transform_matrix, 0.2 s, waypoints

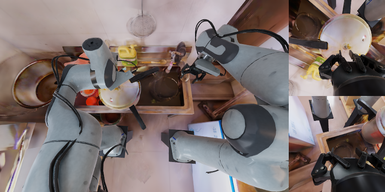R 415 -243 235, -43 30 -85, 29 94 19, 87. L 346 227 283, 1 2 -100, -64 77 1, 38. Camera 83 20 911, 28 4 -96, 7 -100 -2
right matrix: -0.857 0.290 -0.427 0.415 0.168 0.939 0.300 -0.243 0.488 0.185 -0.853 0.235; gripper: 0.087
left matrix: -0.765 -0.643 0.013 0.346 -0.643 0.766 0.018 0.227 -0.021 0.005 -1.000 0.283; gripper: 0.038

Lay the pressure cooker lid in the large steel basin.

right matrix: -0.856 0.289 -0.427 0.415 0.167 0.939 0.300 -0.243 0.488 0.186 -0.853 0.235; gripper: 0.088
left matrix: -0.814 -0.581 -0.002 0.334 -0.581 0.814 0.004 0.228 0.000 0.004 -1.000 0.285
